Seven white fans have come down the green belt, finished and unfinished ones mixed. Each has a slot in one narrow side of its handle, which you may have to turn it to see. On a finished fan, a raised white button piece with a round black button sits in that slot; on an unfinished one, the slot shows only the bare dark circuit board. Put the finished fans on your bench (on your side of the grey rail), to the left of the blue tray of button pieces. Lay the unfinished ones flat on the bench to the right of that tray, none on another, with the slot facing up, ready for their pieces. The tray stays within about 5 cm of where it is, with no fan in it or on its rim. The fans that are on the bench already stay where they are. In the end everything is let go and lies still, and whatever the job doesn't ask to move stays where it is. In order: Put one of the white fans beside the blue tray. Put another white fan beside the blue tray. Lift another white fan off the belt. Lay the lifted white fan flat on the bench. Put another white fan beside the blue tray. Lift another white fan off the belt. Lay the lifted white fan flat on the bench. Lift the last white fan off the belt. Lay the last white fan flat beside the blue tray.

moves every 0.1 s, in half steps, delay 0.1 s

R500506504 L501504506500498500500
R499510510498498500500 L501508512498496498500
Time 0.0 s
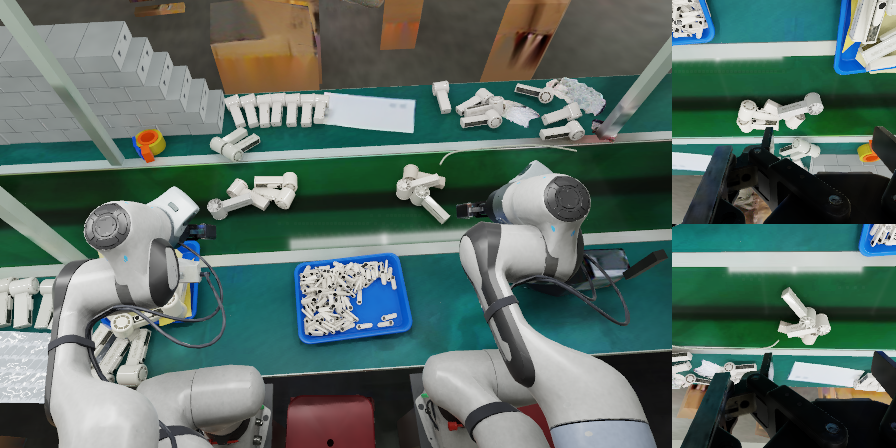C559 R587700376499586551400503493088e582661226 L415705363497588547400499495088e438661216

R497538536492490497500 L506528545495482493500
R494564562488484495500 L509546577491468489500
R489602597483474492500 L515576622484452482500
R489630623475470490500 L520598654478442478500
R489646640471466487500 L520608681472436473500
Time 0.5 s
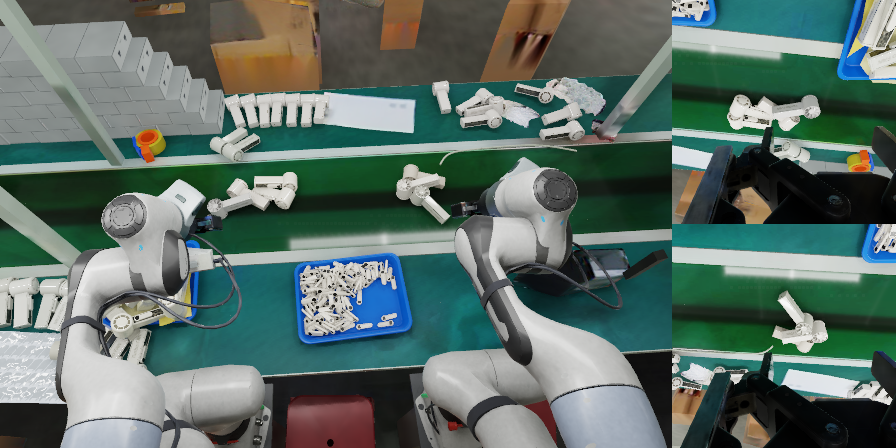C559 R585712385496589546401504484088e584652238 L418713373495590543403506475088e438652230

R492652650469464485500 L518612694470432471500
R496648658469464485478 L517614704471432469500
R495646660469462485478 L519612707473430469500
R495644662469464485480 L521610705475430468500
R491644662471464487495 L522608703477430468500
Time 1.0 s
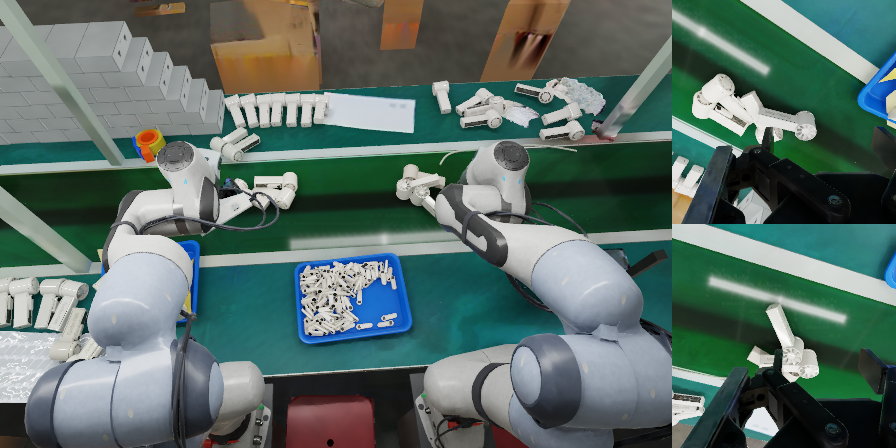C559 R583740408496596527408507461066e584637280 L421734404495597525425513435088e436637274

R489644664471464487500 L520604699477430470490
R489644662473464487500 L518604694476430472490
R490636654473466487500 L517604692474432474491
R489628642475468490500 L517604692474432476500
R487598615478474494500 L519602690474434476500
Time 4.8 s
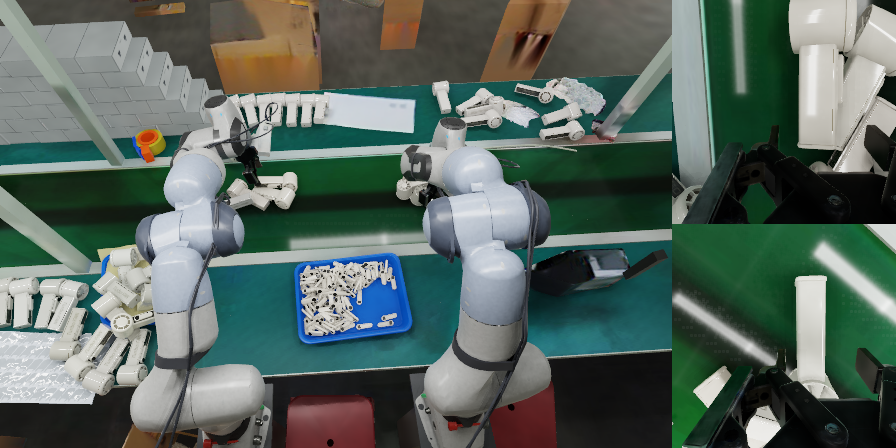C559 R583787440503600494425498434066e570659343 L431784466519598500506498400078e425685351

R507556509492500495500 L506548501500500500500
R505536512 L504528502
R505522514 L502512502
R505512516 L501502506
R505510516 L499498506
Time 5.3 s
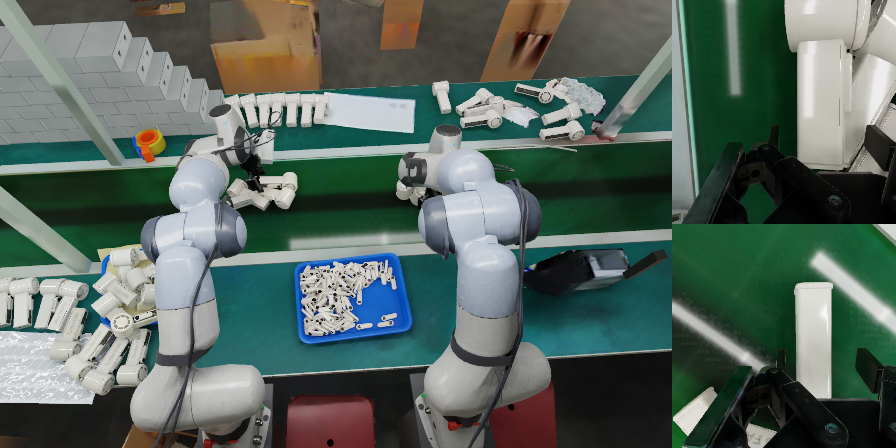C559 R583794439504599490425496434066e569663346 L432792465519598498506497400078e425689352

R505510516 L499500506
R505510516 L499500506
R505510514500500498460 L500500504502500502460
R503508510498500498460 L500500502500502502460
R504506504498500498460 L500500500500502502460
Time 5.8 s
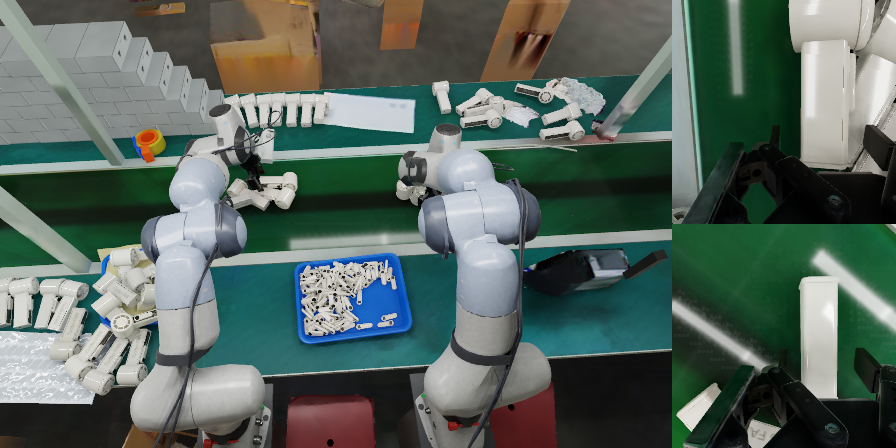C559 R584795441504599490425497434048e569664347 L432792466519598499506498400061e425689352

R502502502498500498460 L500500500500500500460
R502498500500500498467 L498500500500500500460
R502498498500500498474 L498500500500500500462
R502498498502500498474 L498500500500500500462
R502498498502500498474 L498500500500500500462
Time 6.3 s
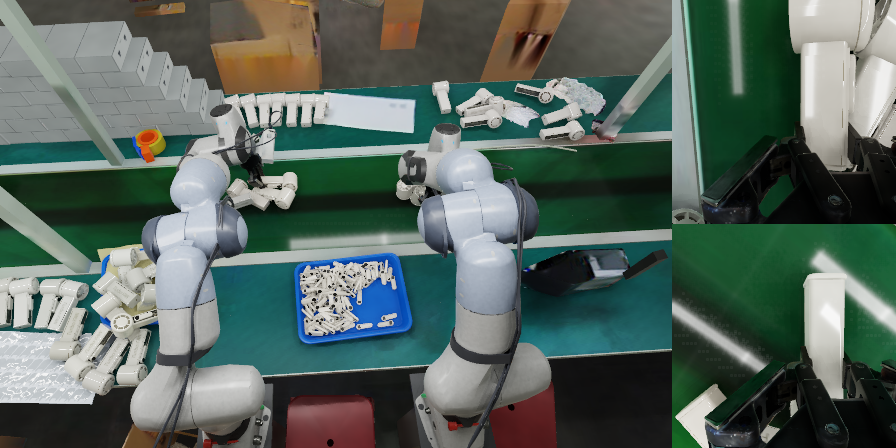C559 R584796441504599490425496434026e569665348 L432792466518598499506498400038e425689353

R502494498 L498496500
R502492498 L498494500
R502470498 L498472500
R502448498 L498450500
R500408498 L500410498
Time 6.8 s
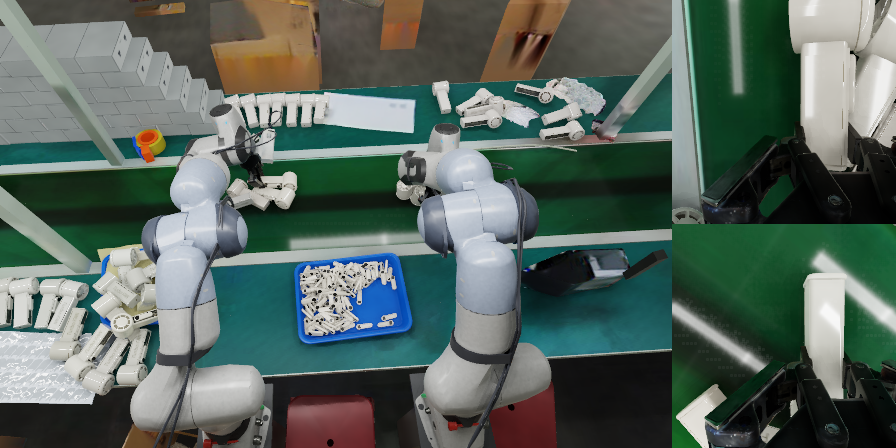C559 R584795441505599490425497434026e569664348 L432791467518598499506498400038e425688352

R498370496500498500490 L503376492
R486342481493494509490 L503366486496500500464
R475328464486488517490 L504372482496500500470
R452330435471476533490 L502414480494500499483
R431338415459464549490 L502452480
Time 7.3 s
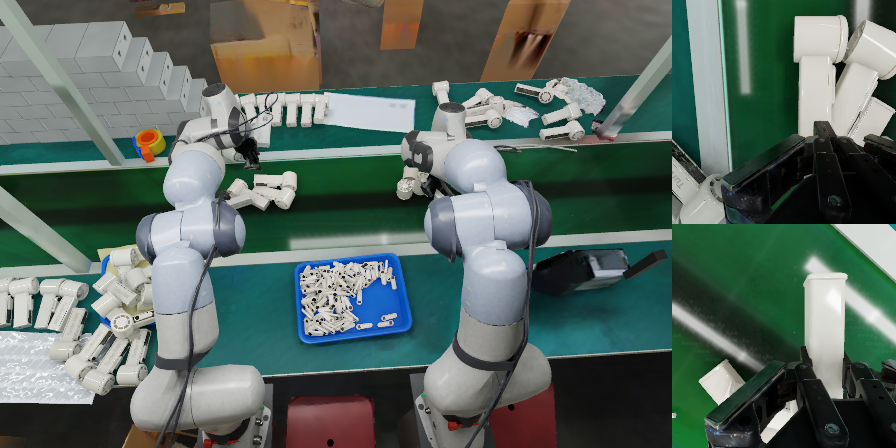C559 R581771438501599483428489432026e571657342 L432770468518598501505500400000e425682350

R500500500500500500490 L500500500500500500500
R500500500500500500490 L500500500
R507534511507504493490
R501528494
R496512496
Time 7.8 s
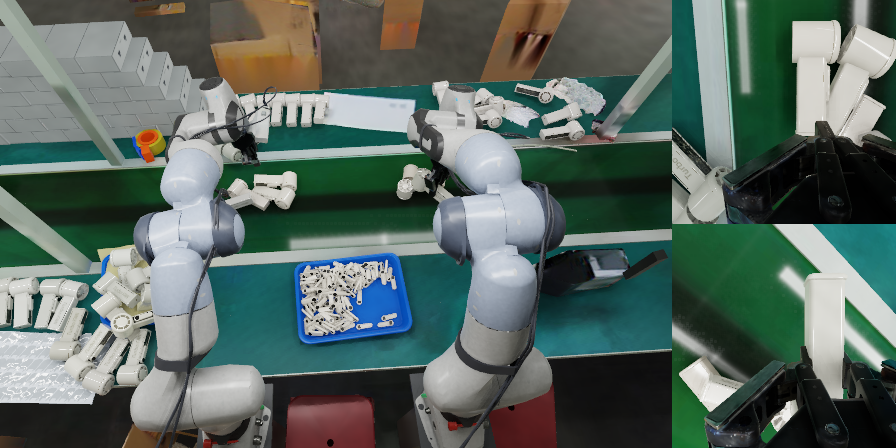C559 R580765435497597476431480430026e573655339 L431768468518598501505500400000e425681349

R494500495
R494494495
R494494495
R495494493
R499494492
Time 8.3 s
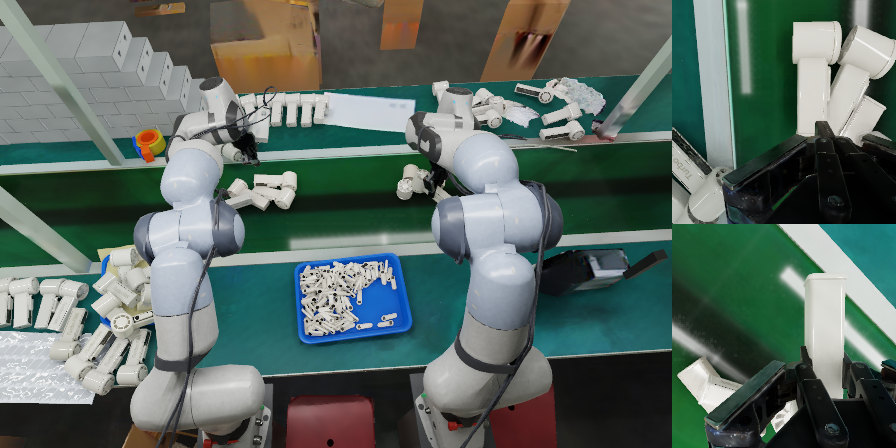C559 R579766435497597476431481430026e573655340 L432768468518598501505500400000e425681349

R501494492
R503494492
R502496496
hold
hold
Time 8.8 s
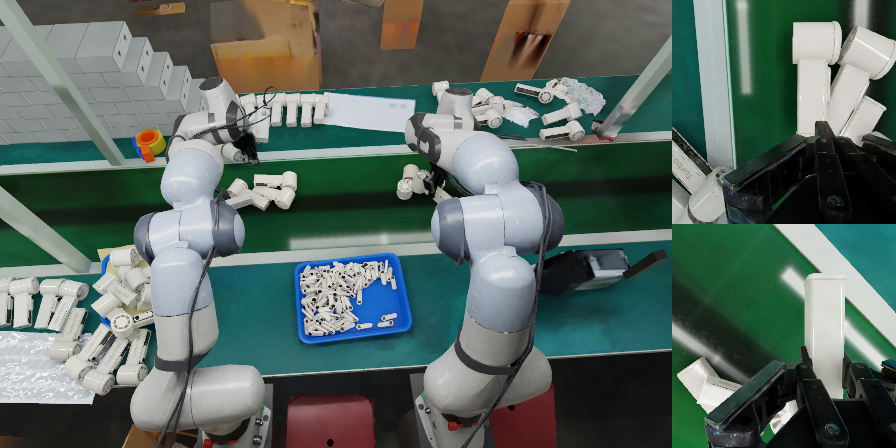C559 R579765434498597477431482430026e572654338 L432768468518598501505500400000e426681349

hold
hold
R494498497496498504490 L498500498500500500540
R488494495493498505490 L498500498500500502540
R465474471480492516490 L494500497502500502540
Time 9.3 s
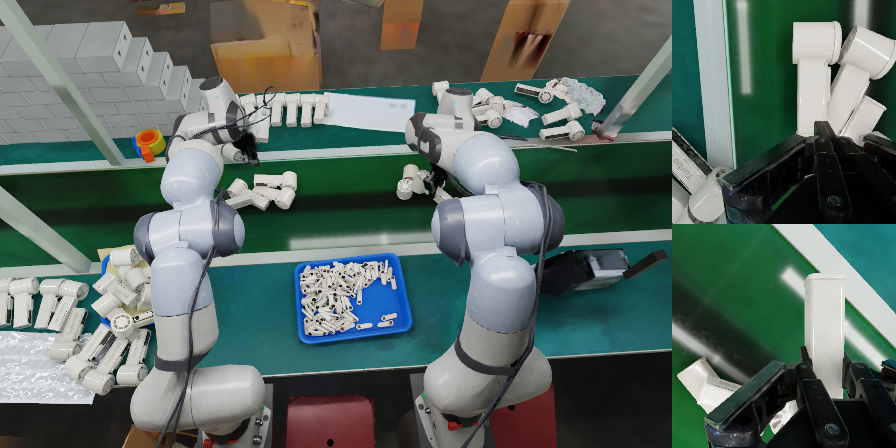C559 R579765434498597477431482430026e572654338 L432768468518598501505500400008e426681349

R438454450465486527490 L492500497502500504540
R402424427450480542490 L488500497503500506540
R375406416439478555490 L486500497503502506540
R364398411432476562490 L486508501503502506528
R363400413430474564490 L488518505501502508515
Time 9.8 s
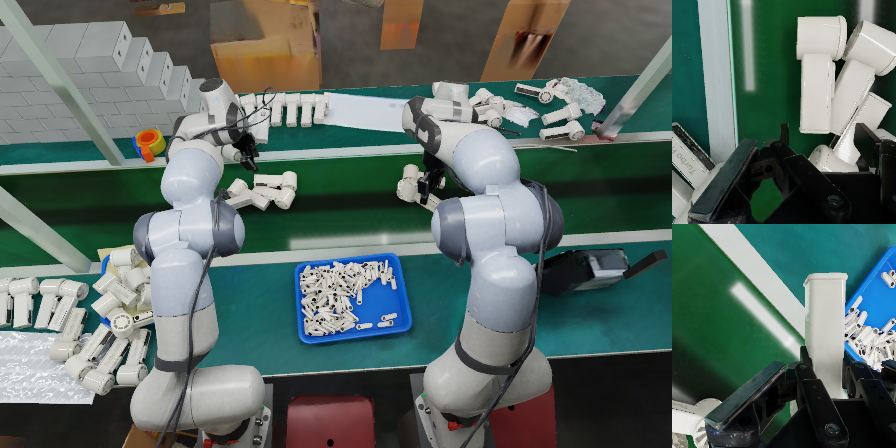C559 R564751415485583447446448434026e572656340 L430769469517599504506503400074e426680349

R365406415428474566490 L489538505499504508500
R365408417426474568490 L493554505499504508500
R373410420428474566490 L497570508497504506500
R380412425430476564490 L499580510495504506500
R405426441443480555490 L501584510496504504500
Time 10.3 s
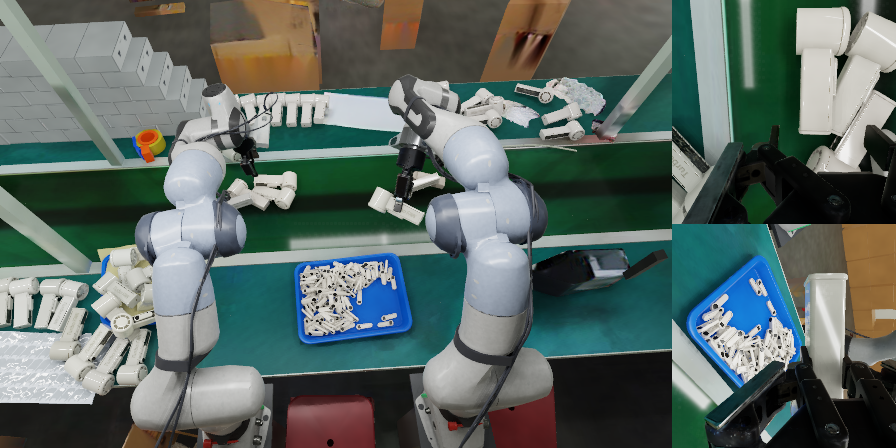C559 R539733395474543413481410462026e572664348 L430776468515599502506501400077e426682350

R426436457454486546490 L501582514496504504500
R456454480469492533490 L503576514498504504500
R474464496480498524490 L503572512498504504500
R489472507488502517490 L501556512498504504500
R495476514493504513490 L497542510
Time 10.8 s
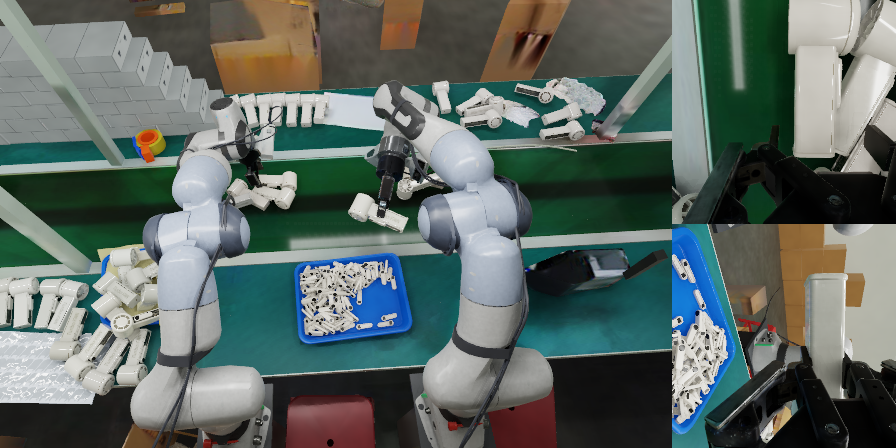C559 R530727387477522405497402478026e570670352 L432788467516599499505498400077e427687352

R497480514493504513490 L495526514
R495482514493504513490 L493514515
R495482514493504513490 L493510515
R493484513493504511490 L495508516
R497488512495504510490 L495508516502504502460
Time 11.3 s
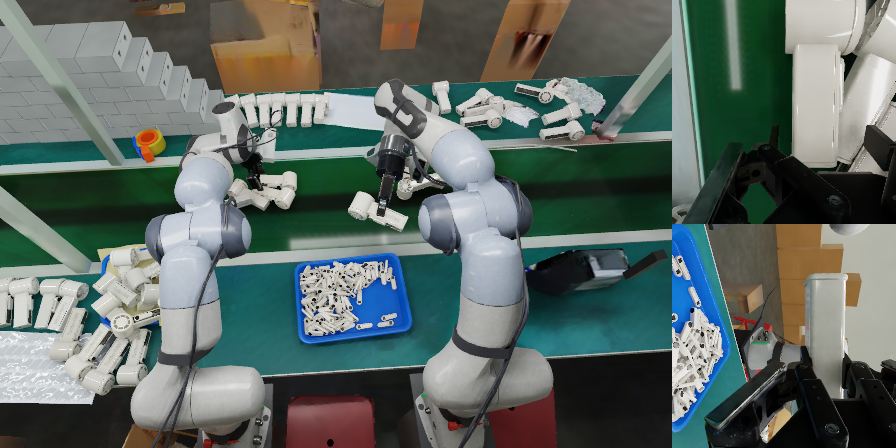C559 R529725387475520405500402479026e570671353 L432791466516599498505497400077e427689353

R499494510495502506490 L495508516502504502460
R497498506 L495508514502504502460
R496500502 L495508512502504504460
R496500500 L495504508500502504460
R496500498 L498502502500502502464
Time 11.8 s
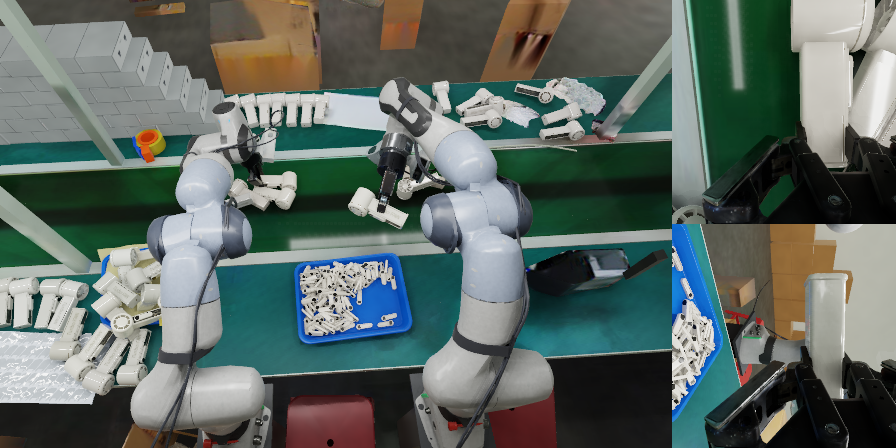C559 R530725389474517405503402482026e572673354 L431792468515599499504498400036e427691353

L500500500500500500464
L500500500500500500464
L500496498
L500494498
L500472498
L500450498
L502410498
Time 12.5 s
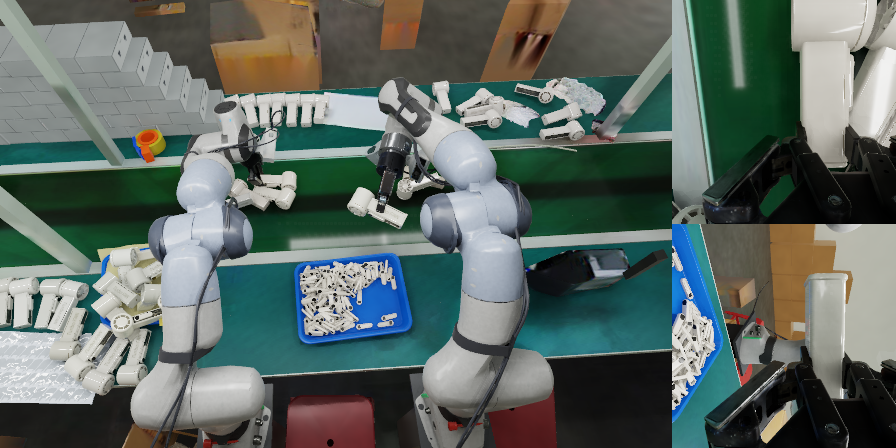C559 R529725389474517405502402482026e572674355 L431791469514599499503499400035e427691353

L503376494
L503362488
L503360484
L504396480
L504432480
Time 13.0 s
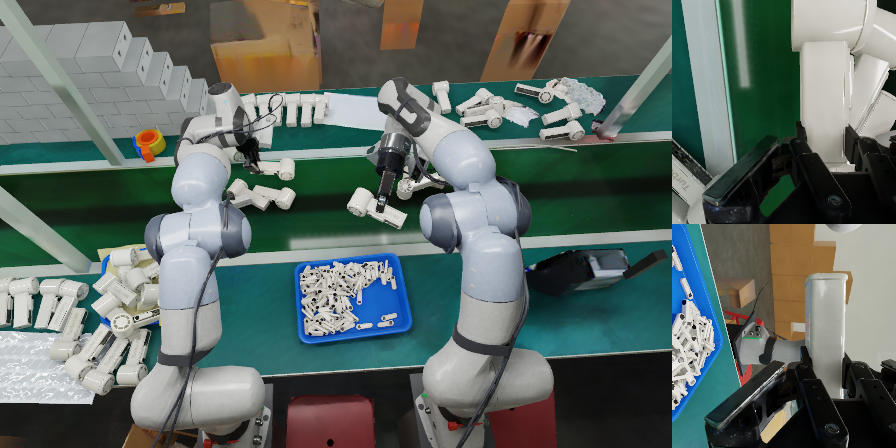C559 R529724389474517405502402482026e571673355 L431772470514599500502499400035e427687352

L504464482496496500490
L504482482496496500490
L503486484496496500490
L503486484
L503486486
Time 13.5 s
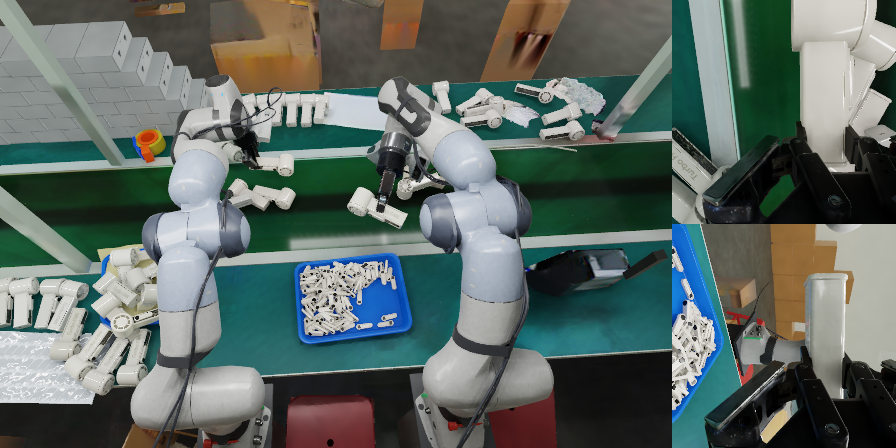C559 R529724389474518405502402481026e571673354 L431769470514599499501499400035e427685351

L503486486
L503486486
L503486488
L501488488
L501492490
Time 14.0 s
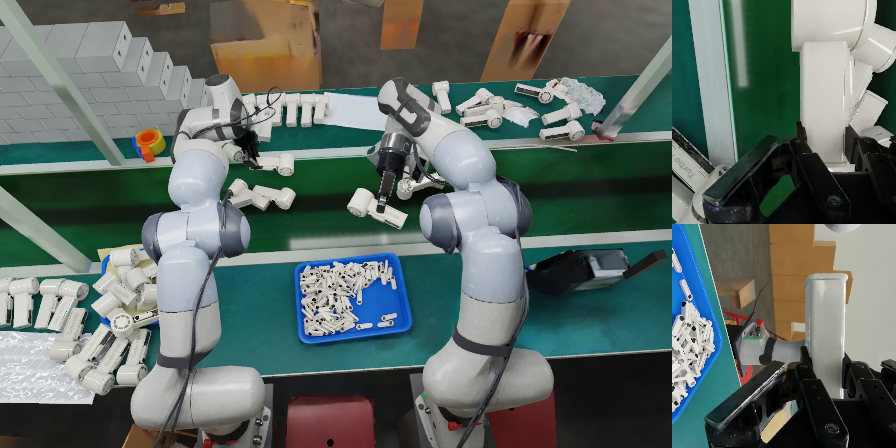C559 R529724389474517405502402482026e571673354 L431768469514599499503498400035e427684351

L501498492
L501502494
L498504498
hold
L498502504
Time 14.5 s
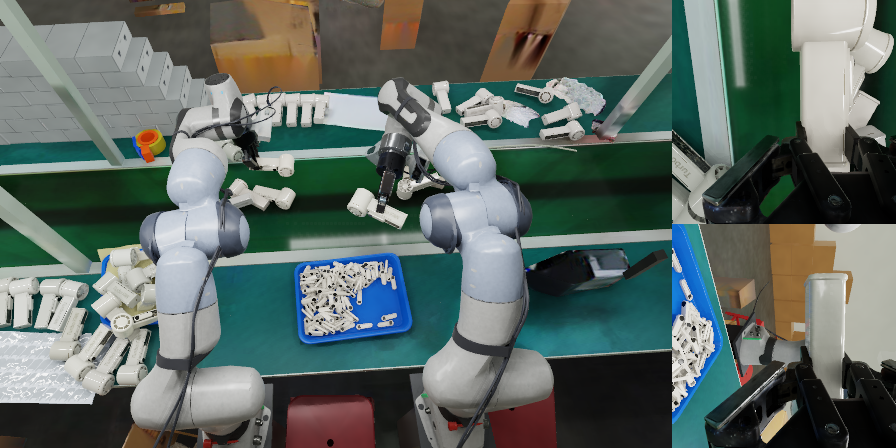C559 R529724389474517405502402482026e571673354 L432767468514599497503497400035e427683350

L499500506
L501500506
L501500506
L501500506
L501500506
L502500504
hold
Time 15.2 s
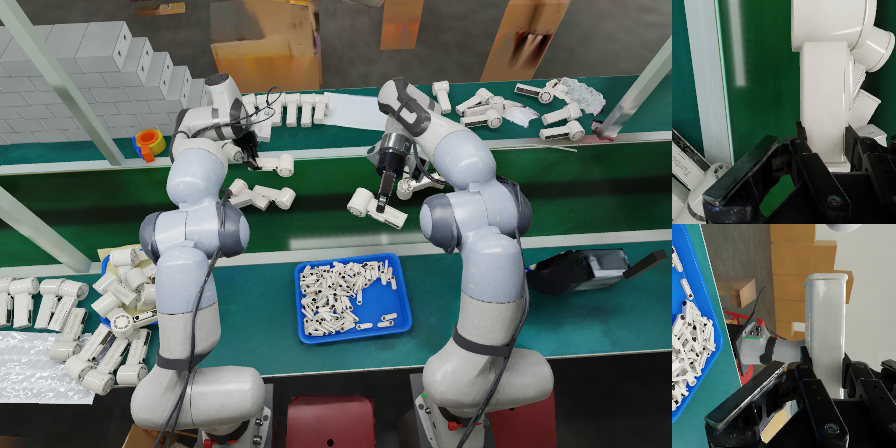C559 R529724389474517405502402481026e571673354 L431768468513599498503497400035e427682350

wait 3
L503502494500504498490
L501502486500506498490
L501506448497526494490
L500508408495544491490
L497508355491566489490
L497504313489580485490
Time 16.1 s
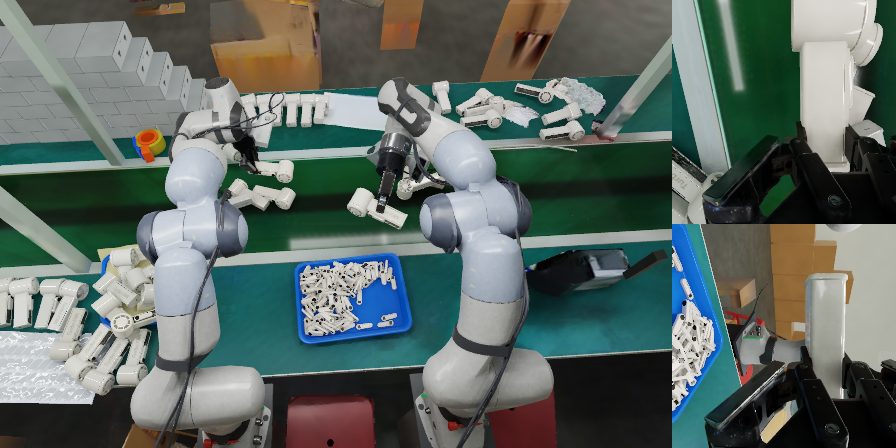C559 R529724389474517405502402481026e571673354 L431770463513599495490497401035e427678348

L498502283490592483490
L499502267490596483490
L502502261490598483490
L502504263489600485490
L499506267491600485490
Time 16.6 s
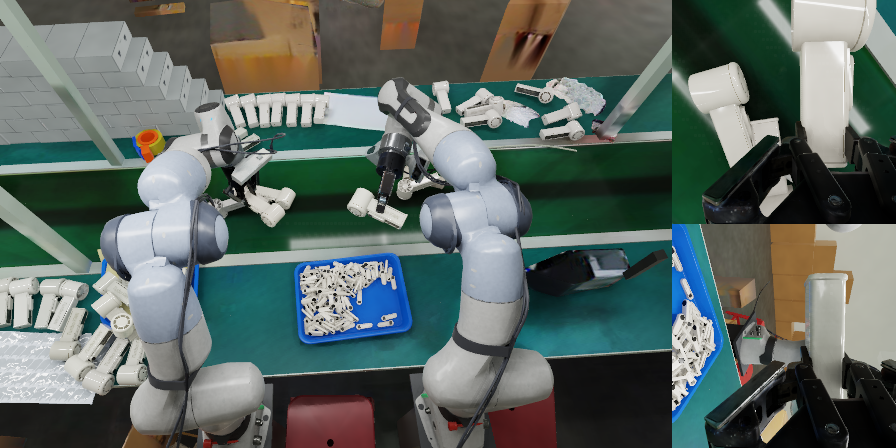C559 R529724389474517405502402481026e571673354 L429772429516596479438494422035e424659333

L495508273493600487490
L490514284495598491490
L486520296495596493490
L487538332496580496490
L488554366498566498490
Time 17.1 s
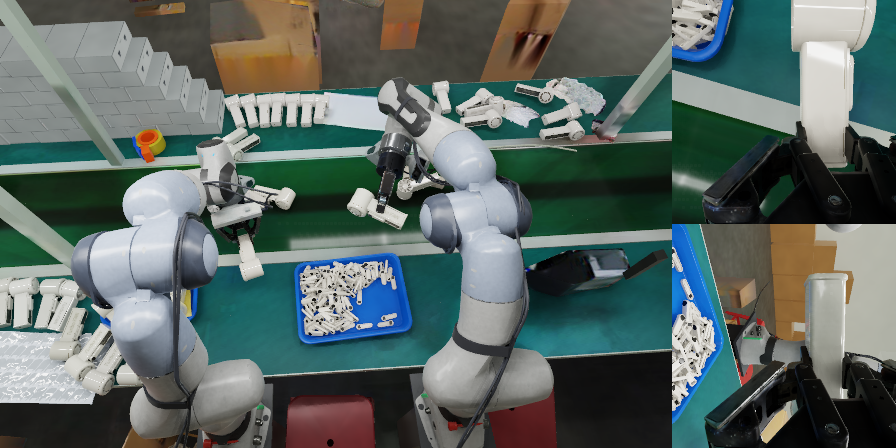C559 R529724389474517405502402481026e571673354 L430778388509593464403500475035e426646317

L490572415500544500490
L490582451500530500490
L492578477500518502490
L493576493500514502490
L494562503500512500490
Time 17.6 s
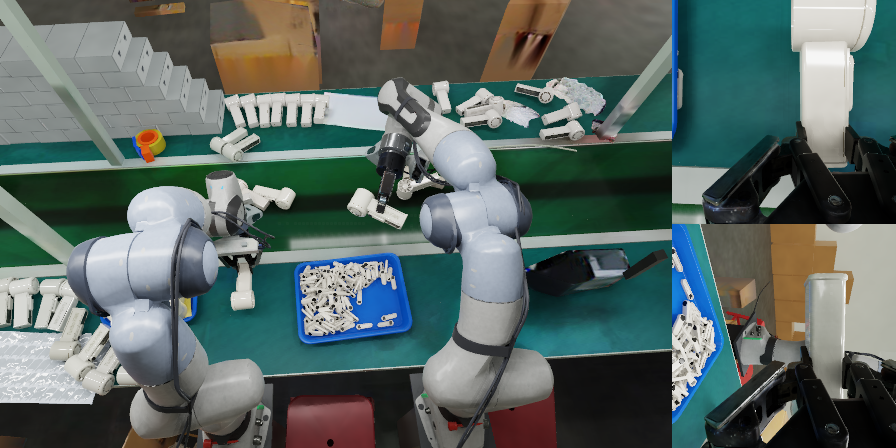C559 R529724389474517405502402481026e571673354 L429789376504593464400500490035e427644314

L493550505500510500490
L493532507500508502490
L491518507500508502490
L489508509500508502490
L489504509500508502490
